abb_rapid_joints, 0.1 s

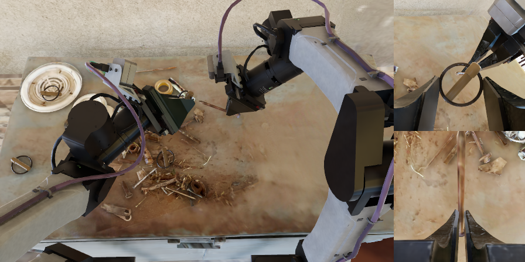R joints 8 111 87 -66 -45 -85, 345 -88 105, -9 71 -70, 100 7 -5, 6. L joints -22 73 24 46 20 -32, 321 23 186, 75 -66 -5, -54 -65 54, 48. Camera 6 -6 692, 44 -1 -90, -1 -100 0
T_ROB_R: MoveAbsJ [7.5,110.6,87.0,-65.9,-45.5,-85.2], vmax, fine, tool0;
T_ROB_R: g_MoveTo 5.5;
T_ROB_L: MoveAbsJ [-21.5,73.0,23.9,46.4,19.7,-31.8], vmax, fine, tool0;
T_ROB_L: g_MoveTo 48.0;

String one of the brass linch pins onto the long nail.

T_ROB_R: MoveAbsJ [8.6,109.7,86.7,-63.9,-48.9,-85.6], vmax, fine, tool0;
T_ROB_R: g_MoveTo 0.0;
T_ROB_L: MoveAbsJ [-21.6,73.2,23.8,45.9,19.3,-31.8], vmax, fine, tool0;
T_ROB_L: g_MoveTo 30.0;
